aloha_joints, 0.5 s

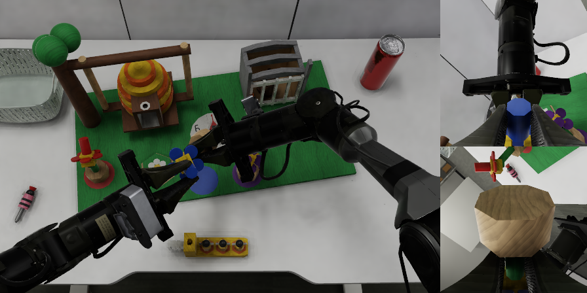R joints 27 107 -72 72 59 25, 291 39 215, -9 88 -47, -67 -40 -62, 15. L joints -42 64 -23 21 -29 25, 230 47 275, 60 -78 -18, -68 -38 -63, 17. Camera -1 -8 889, 41 1 -91, 2 -100 0
[-0.728, 1.118, -0.410, 0.369, -0.502, 0.436, 0.17, 0.465, 1.867, -1.249, 1.259, 1.035, 0.430, 0.15]

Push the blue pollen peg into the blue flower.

[-0.684, 1.151, -0.394, 0.420, -0.559, 0.406, 0.00, 0.465, 1.867, -1.249, 1.259, 1.035, 0.430, 0.00]
